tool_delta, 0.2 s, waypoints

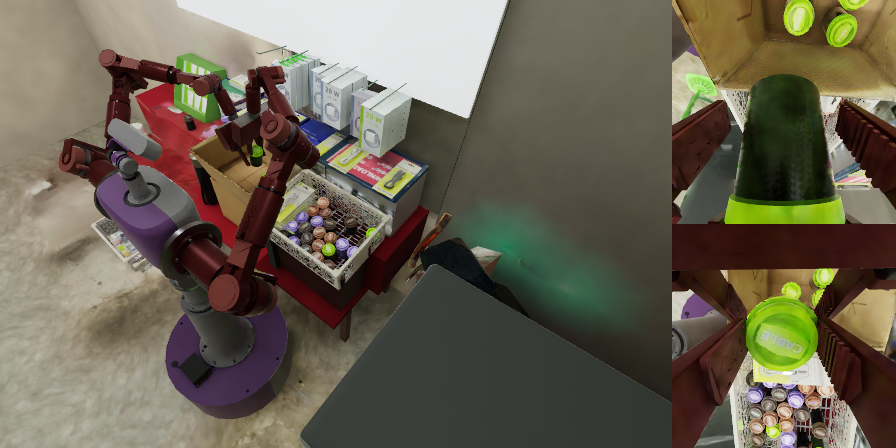R -297 802 1058, -16 98 14, 63 0 77, 43. L -309 853 1066, 37 88 -29, 63 0 78, 70. Camera 1137, 0 76 65, 100 0 0

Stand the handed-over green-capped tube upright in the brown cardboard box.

R500500500500500500489 L500500500500500500499
